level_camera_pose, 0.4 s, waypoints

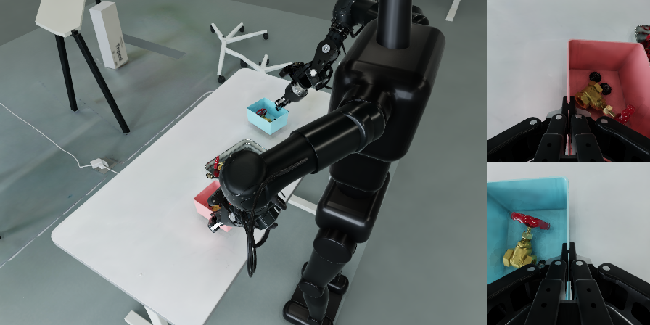R 124 883 1208, -42 82 39, 75 7 66, 3. L -104 879 664, -50 72 49, 64 -8 77, 3. Camera 956, -1 70 71, 100 2 0
R531721552458582539575507566003 L474720416450572549564492577003

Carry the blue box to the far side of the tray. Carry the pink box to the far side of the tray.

R507717552453582534567508574000 L450710445450571550564492577000
